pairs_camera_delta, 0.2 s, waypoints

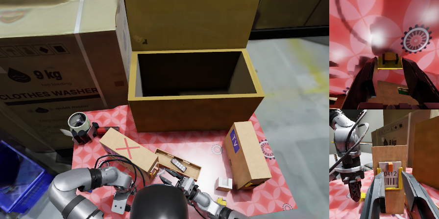R -2 243 756, -82 -57 7, 53 -70 48, 27. L -145 338 826, 0 55 84, -97 -22 14, 38. Camera 899, 0 -55 -83

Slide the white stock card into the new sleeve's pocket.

R: position x=-10 y=-6 z=+1 rotation rx=-0.6 ry=+0.1 rz=+0.1 grip=-1 | L: position x=+0 y=+0 z=+0 grip=+1
